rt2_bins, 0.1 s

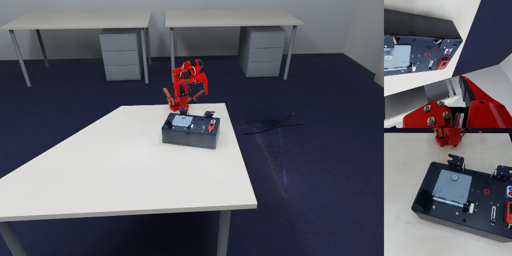R 197 105 191, 56 34 -76, -12 94 33, 129. Camera 1445 -26 812, -84 6 -54, 7 100 0

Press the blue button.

1 128 128 128 128 128 128 1
